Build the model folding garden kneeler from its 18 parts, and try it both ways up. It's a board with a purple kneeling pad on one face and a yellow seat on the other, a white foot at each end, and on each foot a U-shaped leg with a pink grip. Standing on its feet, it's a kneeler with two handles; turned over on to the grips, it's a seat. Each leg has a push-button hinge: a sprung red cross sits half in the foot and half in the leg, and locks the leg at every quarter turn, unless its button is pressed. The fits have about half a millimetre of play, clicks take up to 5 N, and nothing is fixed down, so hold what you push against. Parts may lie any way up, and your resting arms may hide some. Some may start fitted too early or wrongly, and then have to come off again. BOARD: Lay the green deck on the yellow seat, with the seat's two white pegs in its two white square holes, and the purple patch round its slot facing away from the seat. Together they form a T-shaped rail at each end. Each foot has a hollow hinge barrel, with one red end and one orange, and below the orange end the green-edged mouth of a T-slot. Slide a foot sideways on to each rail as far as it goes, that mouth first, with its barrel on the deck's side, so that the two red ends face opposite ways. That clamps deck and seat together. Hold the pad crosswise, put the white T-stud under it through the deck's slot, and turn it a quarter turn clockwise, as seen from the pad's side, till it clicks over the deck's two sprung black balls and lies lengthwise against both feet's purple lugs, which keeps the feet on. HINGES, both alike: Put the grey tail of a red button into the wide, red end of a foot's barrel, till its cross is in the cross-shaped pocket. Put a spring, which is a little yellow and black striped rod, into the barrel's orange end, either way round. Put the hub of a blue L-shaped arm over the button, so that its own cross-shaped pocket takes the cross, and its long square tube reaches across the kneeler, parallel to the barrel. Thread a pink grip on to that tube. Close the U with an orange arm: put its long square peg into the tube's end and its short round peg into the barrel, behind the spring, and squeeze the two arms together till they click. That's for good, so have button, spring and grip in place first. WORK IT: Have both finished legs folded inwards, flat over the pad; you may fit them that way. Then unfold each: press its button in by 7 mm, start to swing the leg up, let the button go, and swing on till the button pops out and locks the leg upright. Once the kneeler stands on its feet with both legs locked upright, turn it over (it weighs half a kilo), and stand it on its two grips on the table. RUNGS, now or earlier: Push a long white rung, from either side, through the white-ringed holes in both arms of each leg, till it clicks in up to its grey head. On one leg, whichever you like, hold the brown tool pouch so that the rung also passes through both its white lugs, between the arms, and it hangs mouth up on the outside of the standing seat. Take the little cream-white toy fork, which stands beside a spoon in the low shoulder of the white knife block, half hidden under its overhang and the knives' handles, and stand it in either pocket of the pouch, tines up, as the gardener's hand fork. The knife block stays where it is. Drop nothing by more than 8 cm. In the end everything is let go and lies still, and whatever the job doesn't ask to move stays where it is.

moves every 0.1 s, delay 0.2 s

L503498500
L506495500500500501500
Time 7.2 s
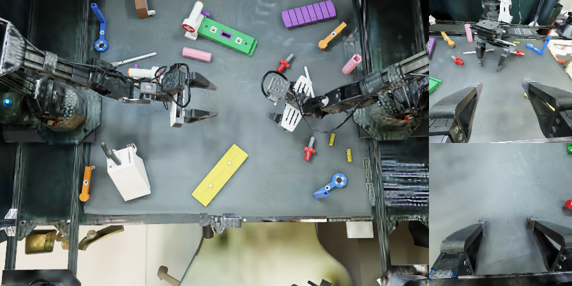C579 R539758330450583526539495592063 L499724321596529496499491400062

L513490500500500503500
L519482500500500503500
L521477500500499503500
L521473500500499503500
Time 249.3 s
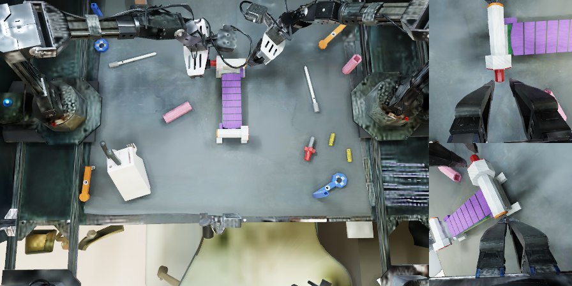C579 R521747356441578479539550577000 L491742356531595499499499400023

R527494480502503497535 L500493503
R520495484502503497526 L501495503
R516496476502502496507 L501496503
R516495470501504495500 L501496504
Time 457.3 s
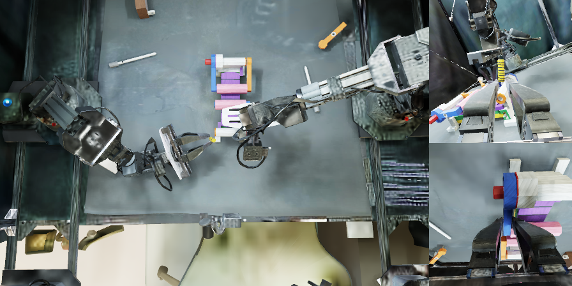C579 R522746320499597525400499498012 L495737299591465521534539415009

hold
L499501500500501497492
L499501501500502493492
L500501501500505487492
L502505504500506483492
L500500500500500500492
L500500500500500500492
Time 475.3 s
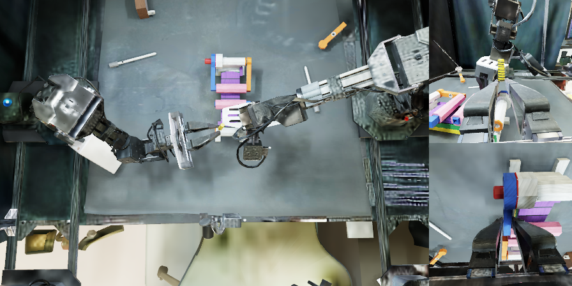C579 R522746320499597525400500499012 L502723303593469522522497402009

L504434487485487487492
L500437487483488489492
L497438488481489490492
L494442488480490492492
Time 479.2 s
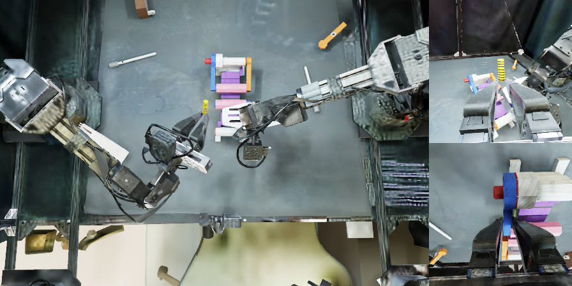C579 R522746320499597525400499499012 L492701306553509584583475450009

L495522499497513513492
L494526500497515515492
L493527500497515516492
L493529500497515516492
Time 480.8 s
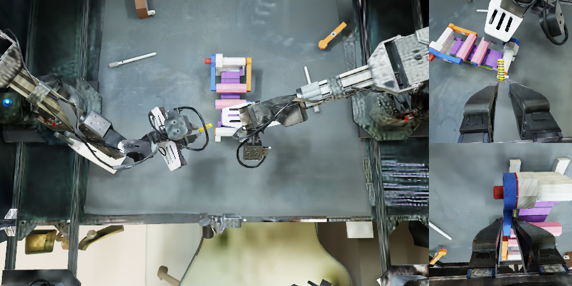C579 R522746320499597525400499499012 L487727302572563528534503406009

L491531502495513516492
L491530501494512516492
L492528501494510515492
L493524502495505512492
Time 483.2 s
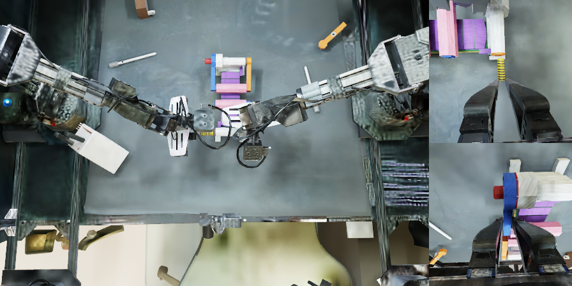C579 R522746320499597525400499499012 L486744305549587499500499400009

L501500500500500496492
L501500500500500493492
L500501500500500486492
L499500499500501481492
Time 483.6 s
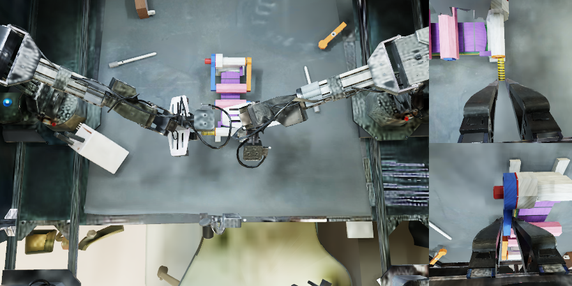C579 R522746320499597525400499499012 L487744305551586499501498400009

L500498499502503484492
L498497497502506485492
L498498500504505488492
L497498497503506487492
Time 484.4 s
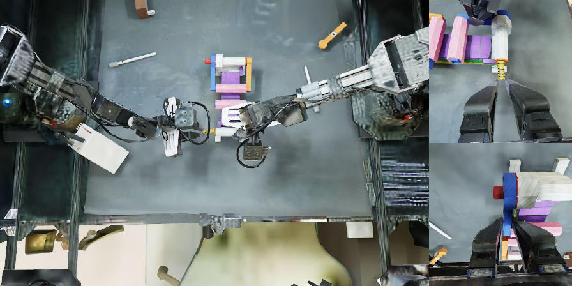C579 R522746320499597525400500499012 L489744305576565500504495400009

L500500498504504477492
L499500497504503477492
L499500498502502477492
L498500498501502477493
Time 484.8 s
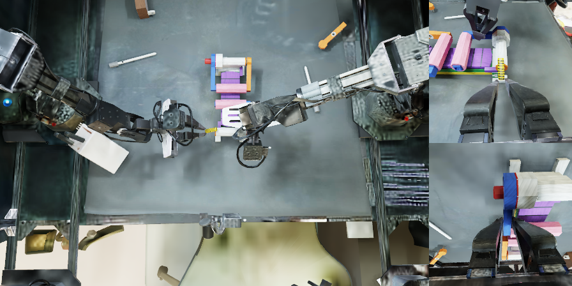C579 R522746320499597525400500499012 L490744306589545501503497400009

L497499499501502476493
L497499499501501476493
L496498497503501478493
L495498497503501486493
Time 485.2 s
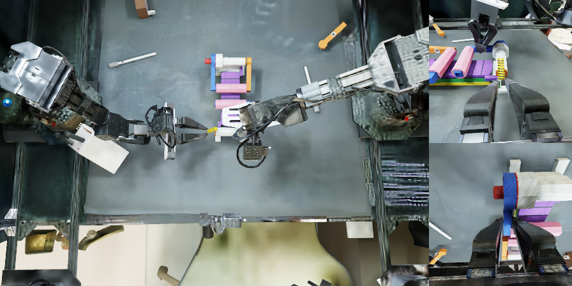C579 R522746320499597525400500499012 L492744306598518501502498400009

L497496497502502493493
L496498498
L496498499
L496498500
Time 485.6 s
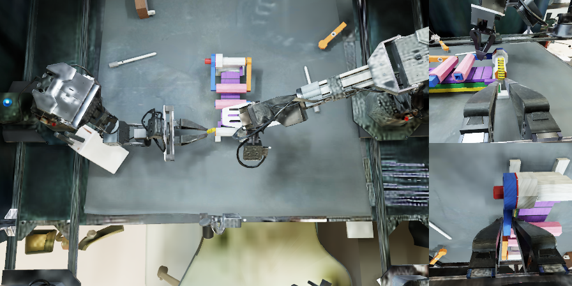C579 R522746320499597525400500499012 L492745305600504501501501400009

L496498500
L496499501
L497501500
L498501500
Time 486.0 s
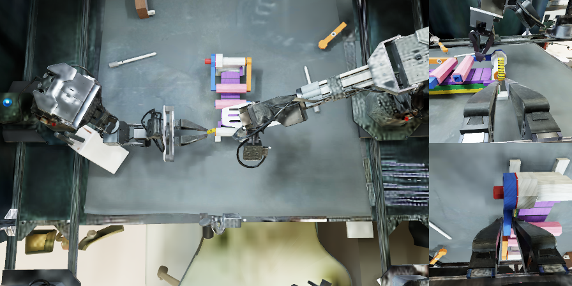C579 R522746320499597525400500499012 L492744305600502500500501400009

L498501500
hold
hold
hold
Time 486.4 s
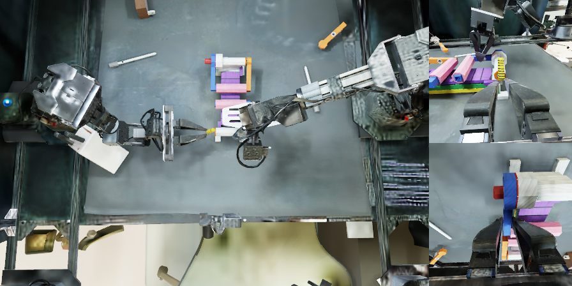C579 R522746320499597525400500499012 L492744305600502500500501400009

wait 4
L501499499502500493493
L501499500502499493493
L502498499501500495493
L503497499
L503498499
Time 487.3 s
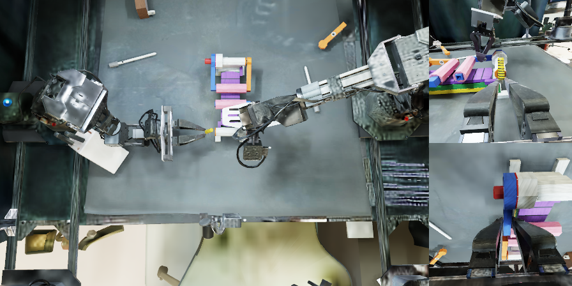C579 R522746320499597525400500499012 L491745305600498500500504400009

L503498500
L504497500
L503498501
L502499501
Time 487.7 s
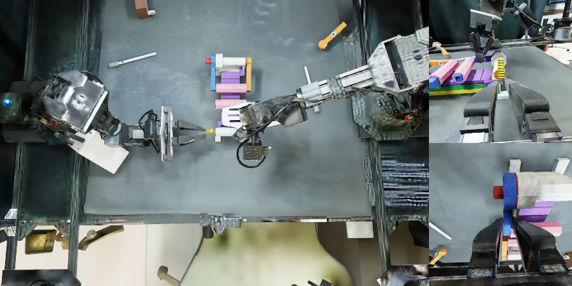C579 R522746320499597525400500499012 L491744305600497500500504400008

L501499500
hold
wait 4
L502499501502500492493
L502498500502500492493
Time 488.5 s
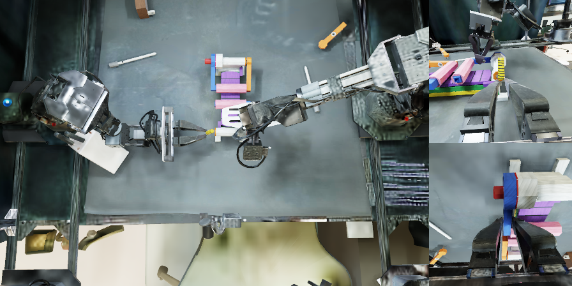C579 R522746320499597525400500499012 L492744305600496500500503400008

L501499501501500495500
hold
hold
hold
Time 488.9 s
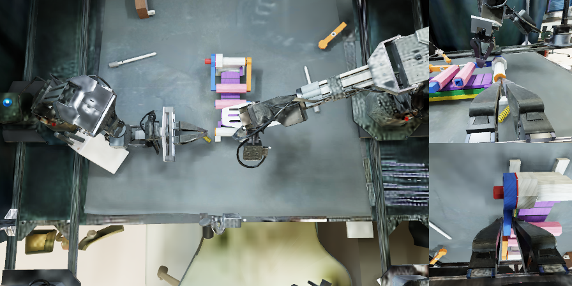C579 R522746320499597525400500499012 L492743305599490500500505400000

L500500500
hold
hold
hold
hold
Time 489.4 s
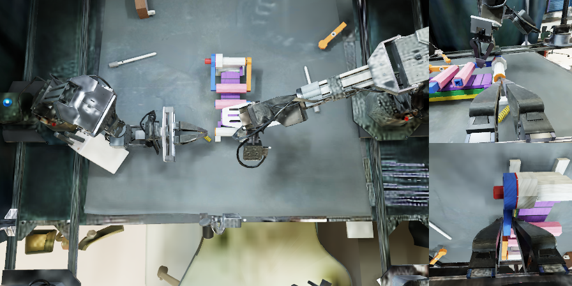C579 R522746320499597525400499499012 L492743305599490500500505400000

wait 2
L499500501501502503533
L498501502502504505533
L495500504504507510524
L492501506506510514505
L491500507507511516500
L490502507507512516500
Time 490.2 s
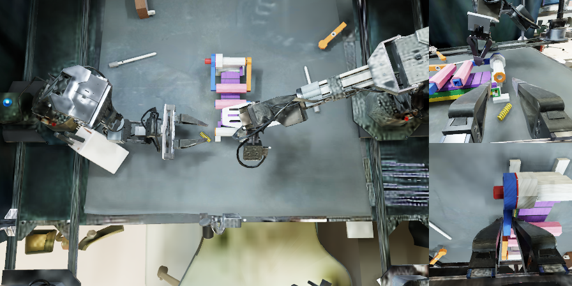C579 R522746320499597525400499499012 L492744305600498493493507400033

L489502504507510517500
L491502502505506511500
L494501499503503505500
L496501498502502502500
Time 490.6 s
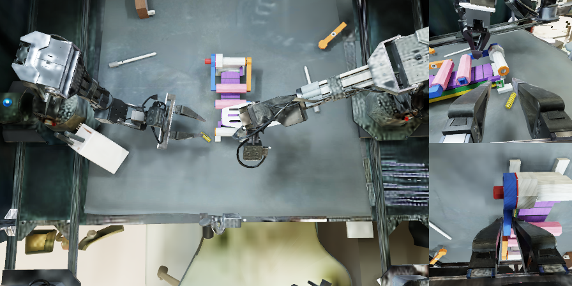C579 R522746320499597525400499499012 L489744309597517483481511402033

L497501498
L497500499
L498500499
L498500499
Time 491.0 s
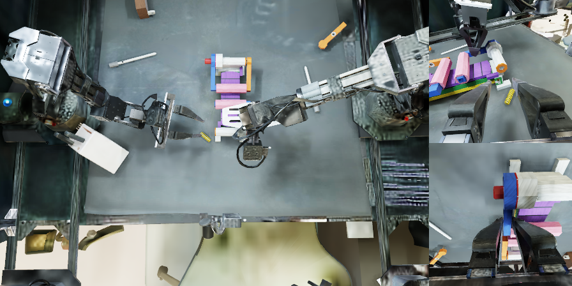C579 R522746320499597525400499499012 L489744308596521482479512403033

hold
hold
hold
hold
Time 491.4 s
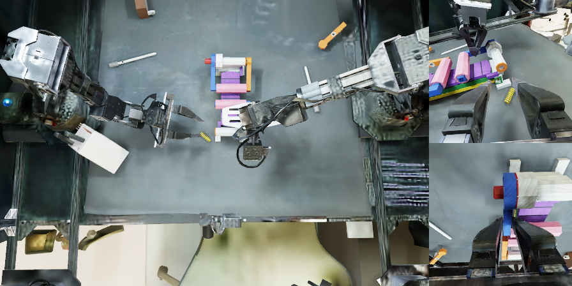C579 R522746320499597525400499499012 L488744308596521482479512403033

L497502500503501506500
L497502500503501506500
L498500500502500503500
hold
hold
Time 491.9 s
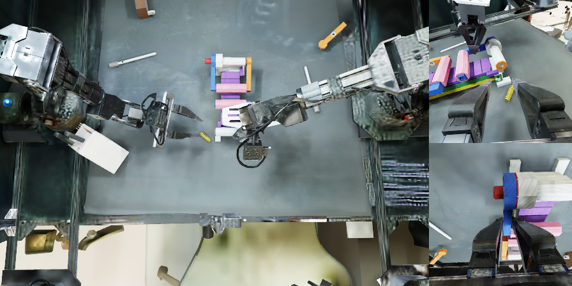C579 R522746320499597525400499499012 L487744309595526482478514403033

hold
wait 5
L505493499499499498500
L508486498499498496500
L517470497498495491500
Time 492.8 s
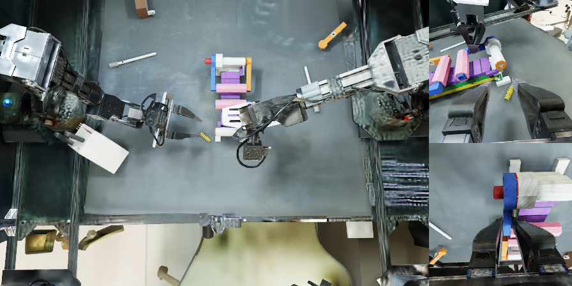C579 R522746320499597525400499499012 L487744308595526482478514403033

L524458495497493487500
L525450494495492486500
L524447493494492486500
L520447493493491486500
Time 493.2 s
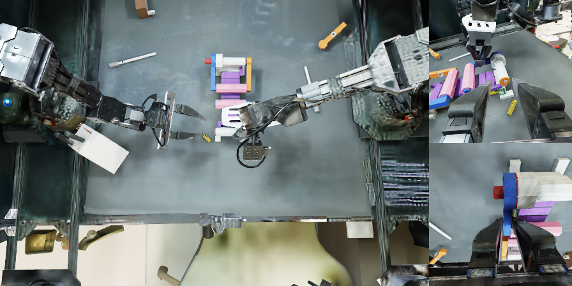C579 R522746320499597525400499499012 L492735307598517487485514402033

L518447493492491487500
L514447492491492488500
L512447493490492488500
L509448493489492489500
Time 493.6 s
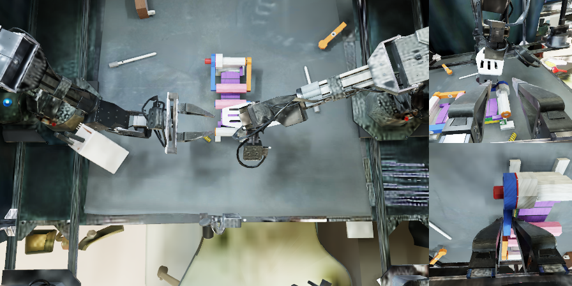C579 R522746320499597525400499499012 L498718305600501497497509400033

L506448492488493490500
L503449491488493491500
L502450492487494492500
L500453491485495493500
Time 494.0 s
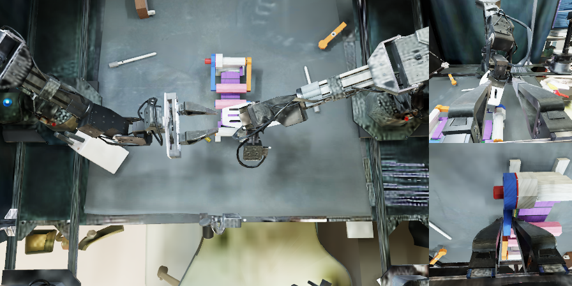C579 R522746320499597525400499499012 L500702303599490507506497400033

L498455491485495494500
L495457490485496495500
L494457490484496496500
L494464493484496498500
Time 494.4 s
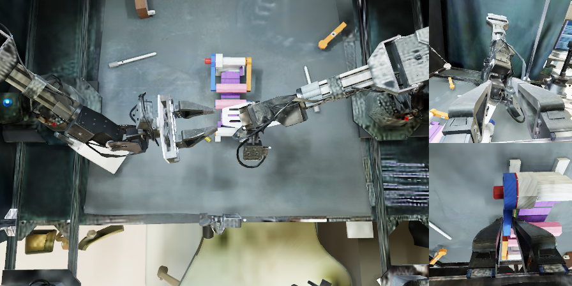C579 R522746320499597525400499499012 L499688300598485516513480403033

L494471496485496500500
L496489504488494504500
L498503509491493507500
L498513512492492509500
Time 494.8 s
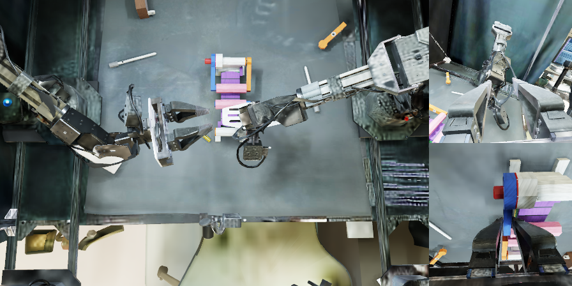C579 R522746320499597525400499499012 L496679298596488524518463409033

L499518513493492510500
L497520511493492511500
L496521511493492512500
L496520509493492511500
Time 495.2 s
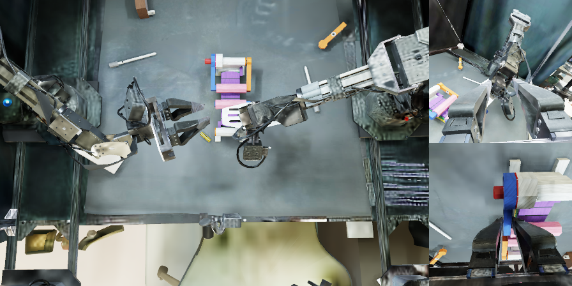C579 R522746320499597525400499499012 L494686303594503534532458415033

L496518507493493510500
L498512503495496507500
L499510502497497506500
L499508501497497505500
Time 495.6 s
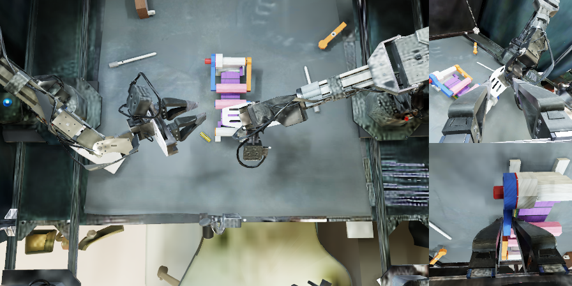C579 R522746320499597525400499499012 L490695307589520541546456423033

L500506501497497504500
L501505500498498504500
L502503499498499503500
L503501499
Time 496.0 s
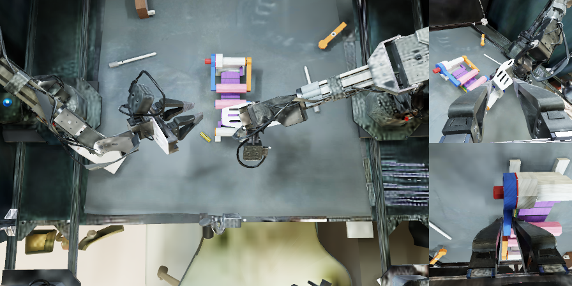C579 R522746320499597525400499499012 L488699308585528544552456427033

L503500499499499501500
L502501500499499502500
L502502500499499502500
L504499499
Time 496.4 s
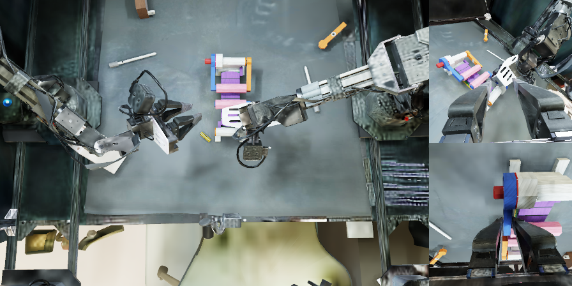C579 R522746320499597525400499499012 L487702308583533544555457428033

L505496499
L506496499
L506495499
L506495499
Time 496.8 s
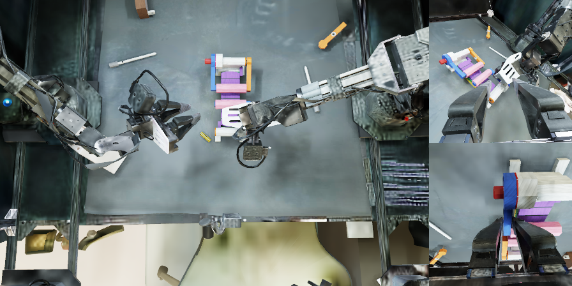C579 R522746320499597525400499499012 L486703309582535545557457430033

L505496499
L503498499
L502499500
hold
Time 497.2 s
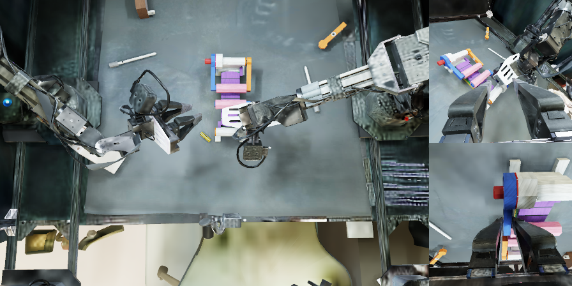C579 R522746320499597525400499499012 L487702308583534545556457429033

hold
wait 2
L500497500501503501500
L500493500502506502500
L498488501503512503500
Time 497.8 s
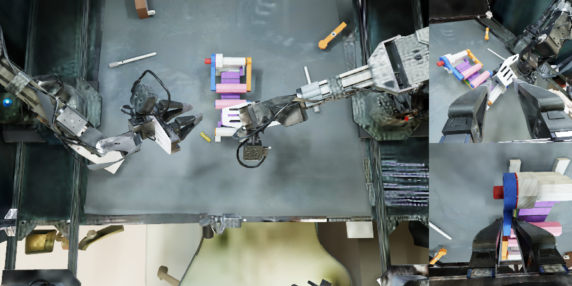C579 R522746320499597525400499499012 L488702308583534544556457429033

L496486502504516505500
L495491504505518506500
L494497504505519506500
L494504504505519507500
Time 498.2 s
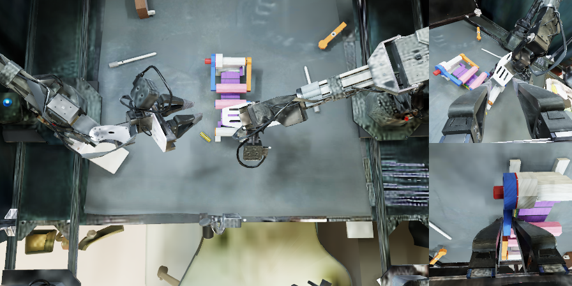C579 R522746320499597525400499499012 L488697308587536533545465418033

L493508503505520507500
L493513503505520507500
L493516503504519507500
L493519502504519507500
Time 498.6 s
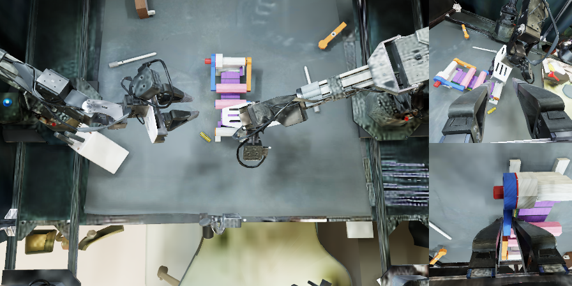C579 R522746320499597525400499499012 L487697310590541515526477406033

L492522501503519507500
L492524501501517506500
L494518500498510504500
L495516500496507504500
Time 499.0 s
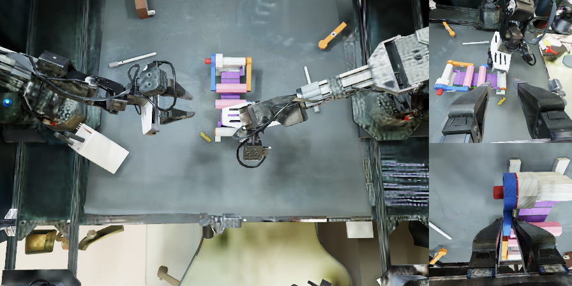C579 R522746320499597525400499499012 L485703312587549497502490401033

L496514498497507504500
L496518500498508505500
L496519500497506504500
L495525501497509506500
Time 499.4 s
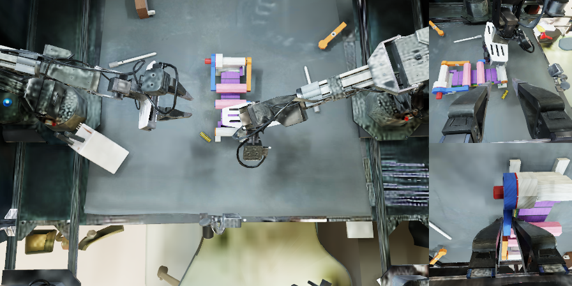C579 R522746320499597525400499499012 L483707313584553488489495401033

L494533501499513507500
L494538503500515509500
L494541502499515509500
L493542501500515509500
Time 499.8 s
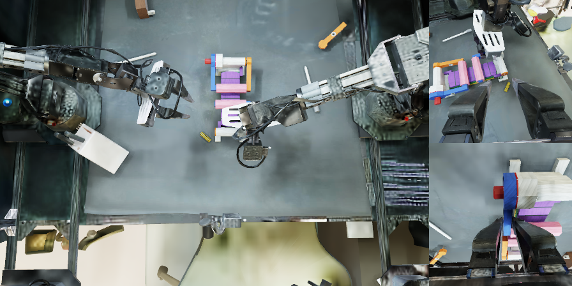C579 R522746320499597525400499499012 L482715314578559477471501404033

L493542500501516509500
L492543500502517509500
L494541500502515508500
L497534499501513507500
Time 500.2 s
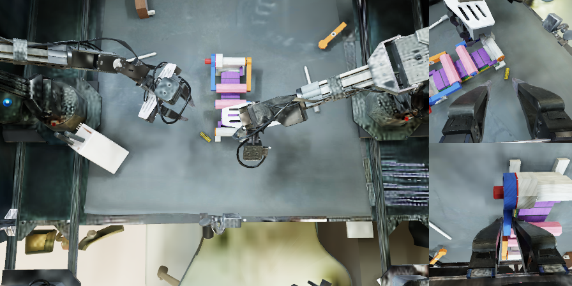C579 R522746320499597525400499499012 L481730315564568465450503414033

L499526499501510505500
L501521497500506504500
L503517497499503503500
L503513495499502502500
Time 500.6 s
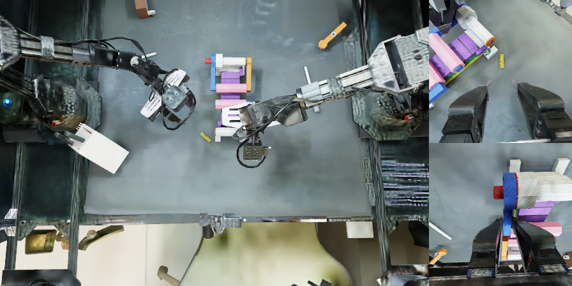C579 R522746320499597525400499499012 L479742316551575458435502424033

L503510495
L503508495499501501500
L503506495
L503505493
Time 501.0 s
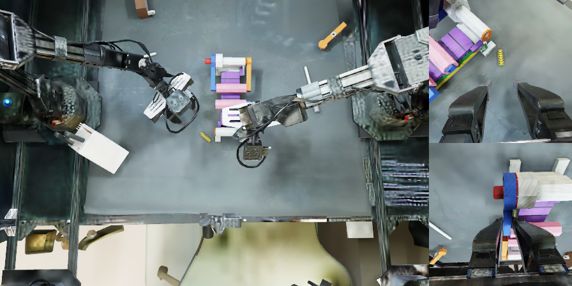C579 R522746320499597525400499499012 L480747316547577456431501427033

L504505492
L504504491
L503502492
L502499494
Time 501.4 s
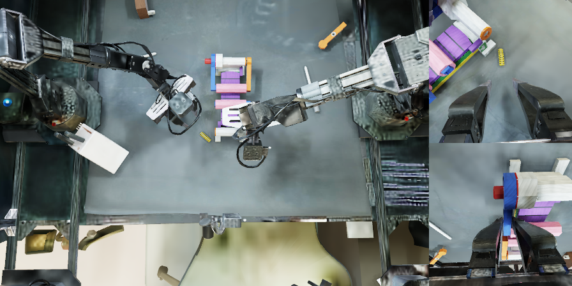C579 R522746320499597525400499499012 L481750315547577456431501428033

L501498495
L501498496
L501498496
L501498495
L500498496
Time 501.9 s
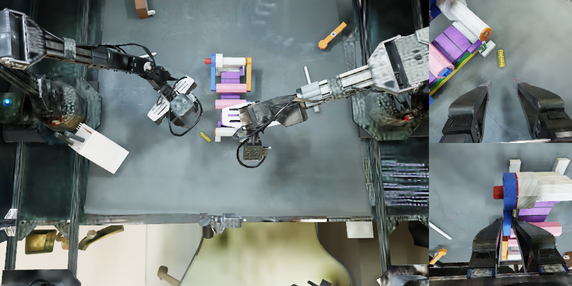C579 R522746320499597525400499499012 L481750315547577456431501428033

L500499497
hold
hold
hold
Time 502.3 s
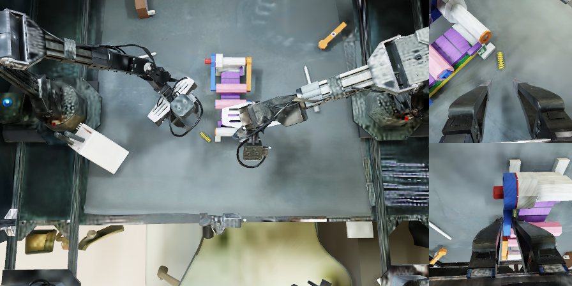C579 R522746320499597525400499499012 L481750314547576456431500427033

L502502497499499499500
L503506495499499498500
L505513491498498496500
L504518490498497496500
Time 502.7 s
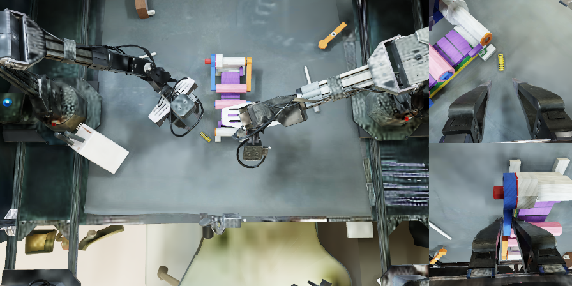C579 R522746320499597525400499499012 L483750313549575455432501427033

L503517491498497498500
L502515493498497500500
L502513494
L501512495
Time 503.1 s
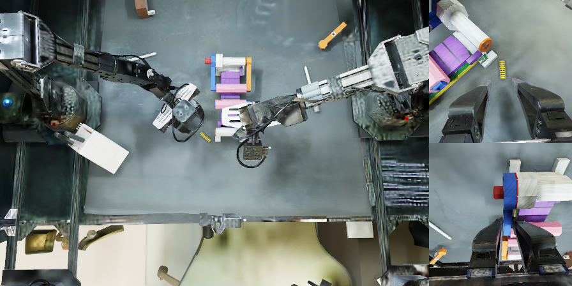C579 R522746320499597525400499499012 L486754310554571456433504425033

L500509496
L501508496
L503507496
L504507496
